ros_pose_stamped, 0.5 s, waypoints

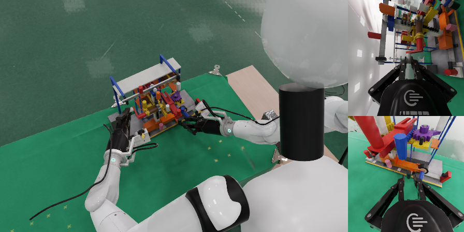R 536 -7 69, 73 40 -56, 48 -87 0, 31. L 586 222 216, 85 -48 -23, -29 -4 -96, 15. Camera -133 351 1196, 52 -24 -82, -42 -91 0
right_pose: {position: {x: 0.5356, y: -0.0070, z: 0.0686}, orientation: {x: -0.854, y: -0.221, z: -0.456, w: 0.118}}
right_gripper: {position: 0.0307}
left_pose: {position: {x: 0.5859, y: 0.2223, z: 0.2159}, orientation: {x: -0.454, y: 0.641, z: -0.560, w: 0.263}}
left_gripper: {position: 0.0154}

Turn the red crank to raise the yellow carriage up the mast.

right_pose: {position: {x: 0.5362, y: -0.0076, z: 0.0687}, orientation: {x: -0.854, y: -0.221, z: -0.456, w: 0.118}}
right_gripper: {position: 0.0313}
left_pose: {position: {x: 0.5848, y: 0.2247, z: 0.2050}, orientation: {x: -0.460, y: 0.644, z: -0.553, w: 0.261}}
left_gripper: {position: 0.0000}
